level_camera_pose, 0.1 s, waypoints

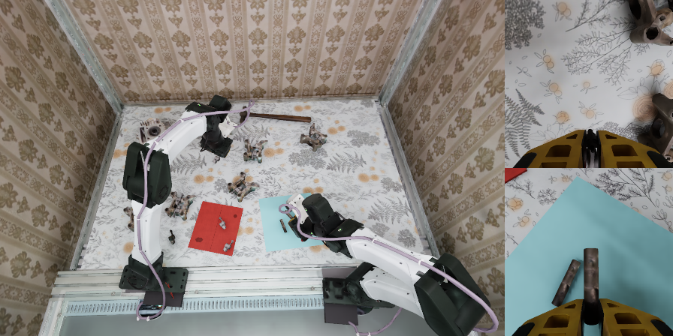R 114 885 342, -42 78 46, 74 0 67, 9. L -132 845 582, 9 99 15, 87 0 -50, 6. Camera 946, -2 85 52, 100 3 0
R529721336458578546574500567009 L467711395509599515587500450006

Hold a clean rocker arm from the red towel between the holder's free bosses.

R527721337458579546573499568000 L467711396508599515587500451000
